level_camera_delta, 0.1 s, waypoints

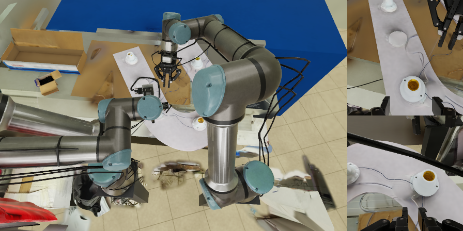R -16 807 591, -7 87 -49, -99 0 14, 19. L -81 776 439, -7 87 49, 99 -1 16, 65. Camera 942, 2 89 46, 100 -2 0

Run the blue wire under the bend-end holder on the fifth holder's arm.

R496516501500510500499 L503513506500501501501
